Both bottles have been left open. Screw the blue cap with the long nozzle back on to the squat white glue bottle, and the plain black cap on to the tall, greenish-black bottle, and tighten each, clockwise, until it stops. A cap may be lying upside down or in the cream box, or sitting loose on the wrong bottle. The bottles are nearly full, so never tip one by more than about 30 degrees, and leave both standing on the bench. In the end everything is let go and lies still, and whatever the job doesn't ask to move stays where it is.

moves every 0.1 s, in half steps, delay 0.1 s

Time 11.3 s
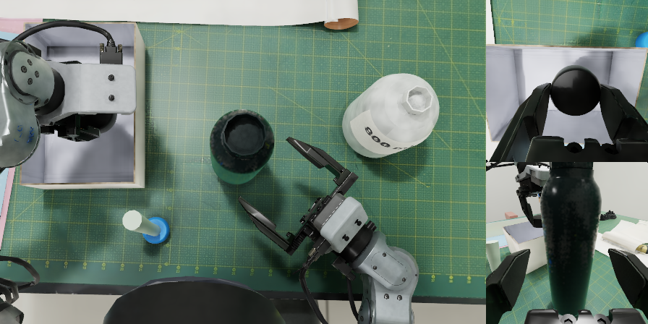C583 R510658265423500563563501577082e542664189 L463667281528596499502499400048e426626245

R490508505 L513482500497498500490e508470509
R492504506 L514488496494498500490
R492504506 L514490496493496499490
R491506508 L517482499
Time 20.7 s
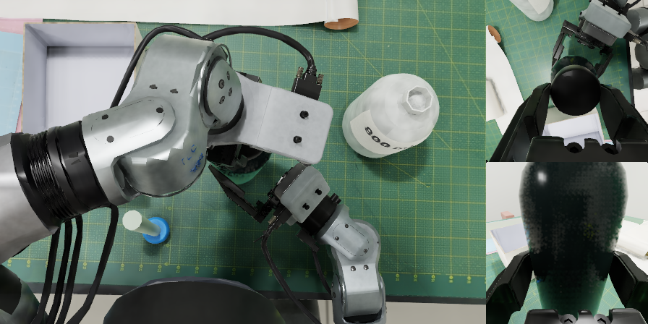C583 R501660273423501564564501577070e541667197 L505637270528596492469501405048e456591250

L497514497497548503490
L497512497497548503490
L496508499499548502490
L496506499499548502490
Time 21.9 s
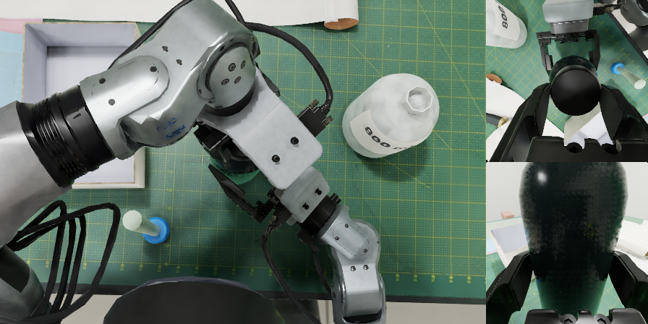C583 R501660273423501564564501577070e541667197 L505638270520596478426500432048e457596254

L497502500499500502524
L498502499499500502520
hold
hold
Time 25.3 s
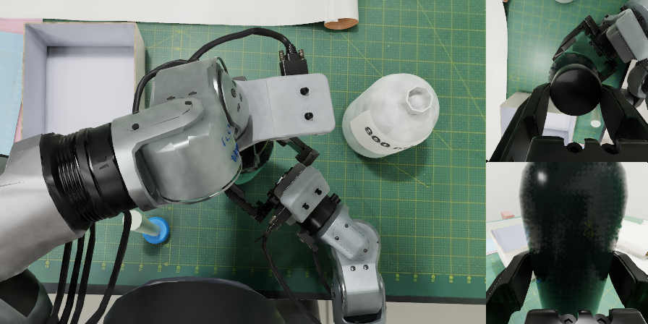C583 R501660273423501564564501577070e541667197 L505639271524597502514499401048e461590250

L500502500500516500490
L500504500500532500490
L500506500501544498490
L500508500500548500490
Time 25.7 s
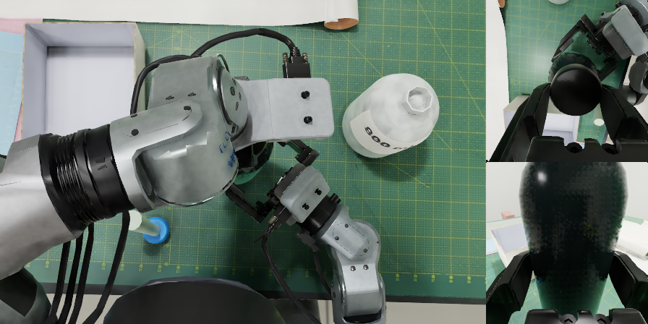C583 R501660273423501564564501577070e541667197 L505639270525597499505498400048e460591250

L500508500502550501490
L500508500502550501490
L500508500502550501490
L500508497500550500490
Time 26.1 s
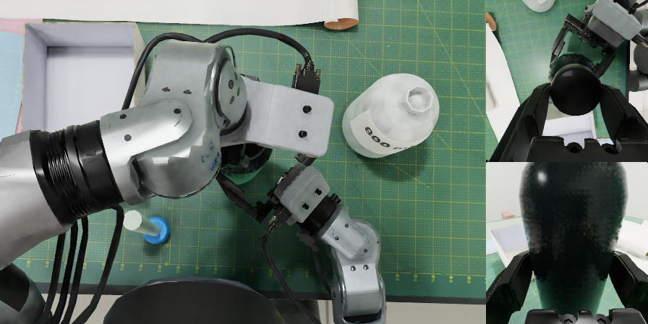C583 R501660273423501564564501577070e541667197 L505639270525597493478498403048e458592250

L500508497502550501490
L500508497499550502490
L500506497499550502490
L500506497499550502490
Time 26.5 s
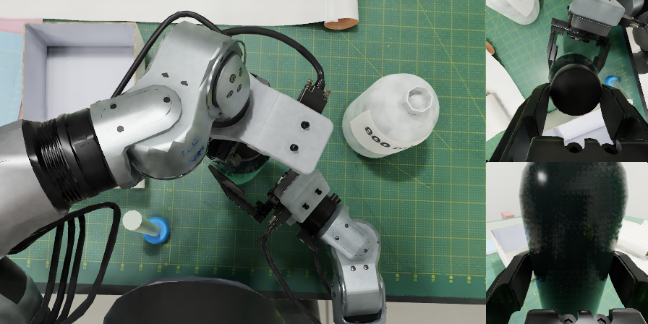C583 R501660273423501564564501577070e541667197 L505639270523596486452499412048e457593252

L500506497502550501490
L498506499502550501490
L500506497500534503524
L500506497499518502524
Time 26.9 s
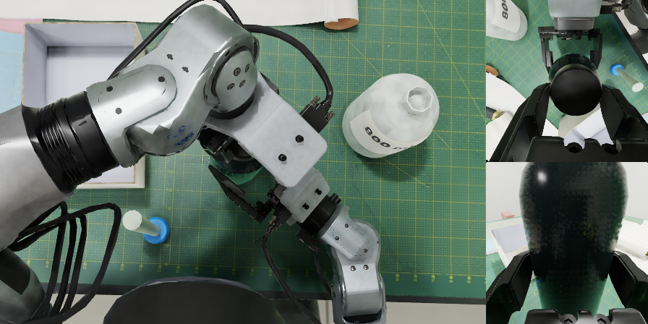C583 R501660273423501564564501577070e541667197 L505639270518596481430499429049e457596253

L498506499499506502520
hold
hold
hold
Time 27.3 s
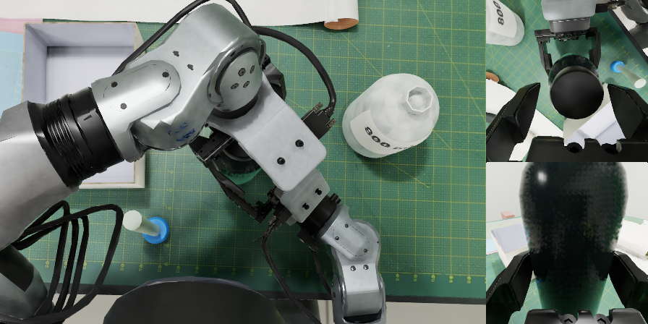C583 R501660273423501564564501577070e541667197 L505640270517596480427498432070e458596254

hold
L500496500500484500500
L500492500500468500500
L500494500500456500500
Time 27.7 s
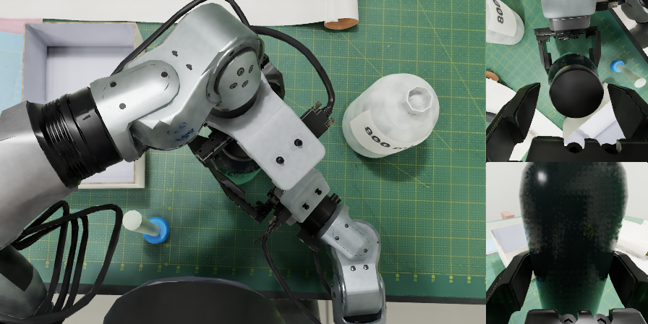C583 R501660273423501564564501577070e541667197 L505639270517597481429499430070e458596254

L500498497497454500500
L500502497497452500500
L500500500499452502500
L498500499499452502500
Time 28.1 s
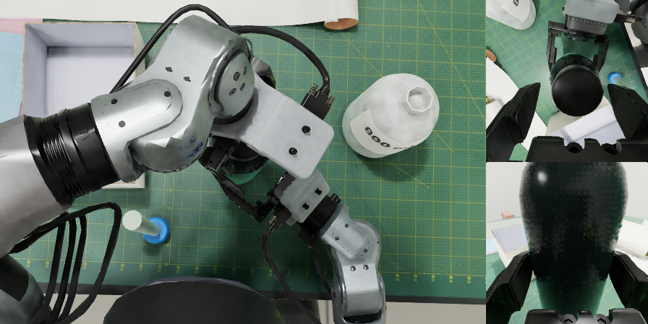C583 R501660273423501564564501577070e541667197 L505639270522597486450499413070e457593252

L498500499499452502500
L500502497497452500500
L500502497497452500500
L500500497499454502500
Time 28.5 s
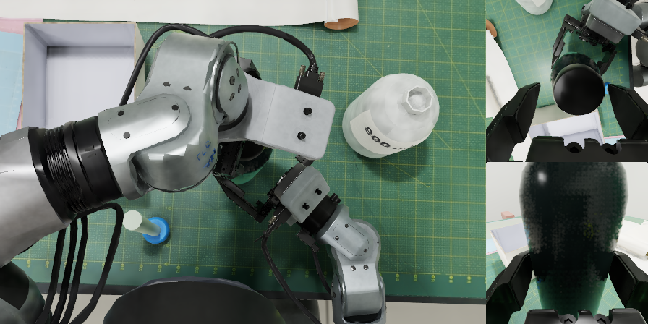C583 R501660273423501564564501577070e541667197 L505639271525597493477499403070e458592250

L500498497499454502500
L500498497499452502500
L498500496497452500500
L497500495497470500500
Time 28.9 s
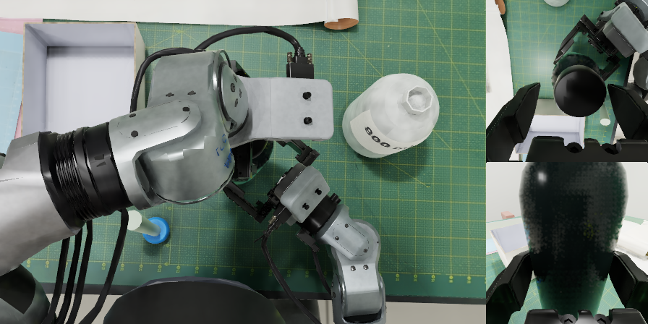C583 R501660273423501564564501577070e541667197 L505639271525597501505500400070e460591250

L498500493497486500500
L498502496
hold
L498502496
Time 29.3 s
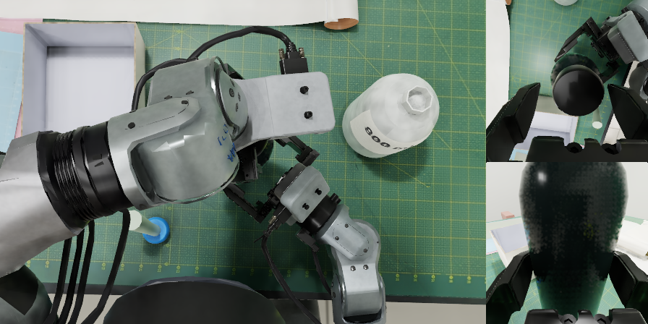C583 R501660273423501564564501577070e541667197 L505639271525597503514500401070e461591250

hold
hold
hold
hold
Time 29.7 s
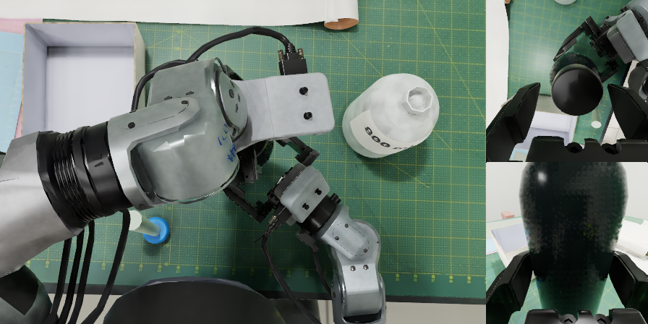C583 R501660273423501564564501577070e541667197 L505639271525597503515499401070e461591250

L500500500499500502460
L500500500499500502460
L499500502500500500460
L499500502500500500460
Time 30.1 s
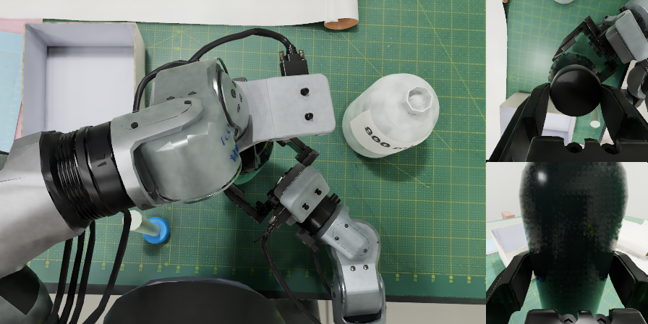C583 R501660273423501564564501577070e541667197 L505639270524597502514498401049e461591250

L499500502500500500460
L500500503500500500460
L500502500500516500490
L500504500502532501490
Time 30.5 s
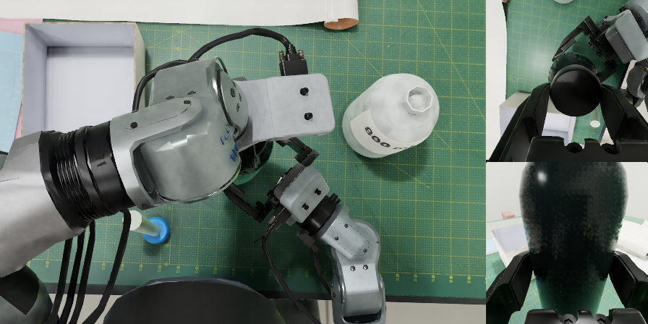C583 R501660273423501564564501577070e541667197 L505639270525597501514498401048e461591250

L500506500503544500490
L500508500502548501490
L500506500502548501490
L500500500500500500490
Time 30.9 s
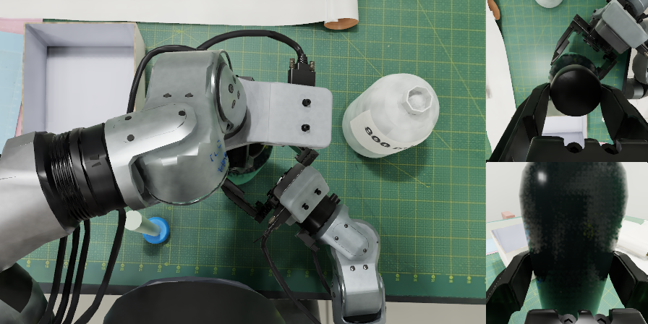C583 R501660273423501564564501577070e541667197 L505639270525597496491499400048e459591250

L500500500500500500490
hold
hold
hold
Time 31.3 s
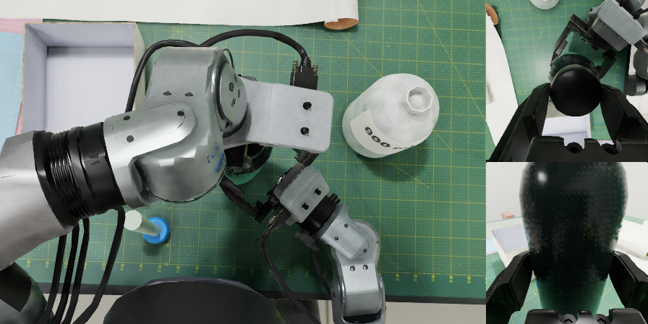C583 R501660273423501564564501577070e541667197 L505639270525597495488498401048e459592250

hold
L500502500500508500490
L500504500500516500490
L500504500500522500490
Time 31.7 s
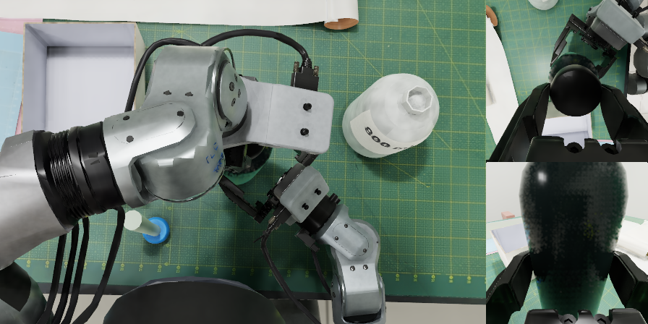C583 R501660273423501564564501577070e541667197 L505639270525597495485498401048e459592250

L500504500500524500490
L500504500500524500490
L500504500500524500490
L501504498500524500490
